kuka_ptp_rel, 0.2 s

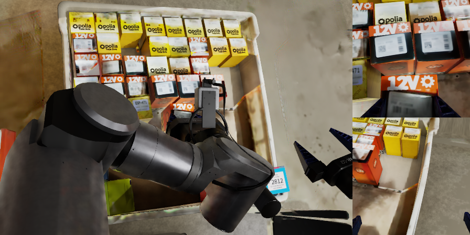R joints 49 -55 1 -131 -18 9 -70, 248 -322 239, 79 21 -57, 27 -96 2, 103. L joints -62 10 -96 -94 11 90 -25, 320 -45 148, 66 0 -75, 1 -100 1, 50. Camera 139 210 845, 23 -31 -92, -7 -95 31

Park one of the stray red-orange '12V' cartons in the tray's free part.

L: PTP_REL {A1 1.62, A2 -1.48, A3 -1.60, A4 4.97, A5 -1.50, A6 -3.47, A7 -0.72}
L: GRIP(43.7)
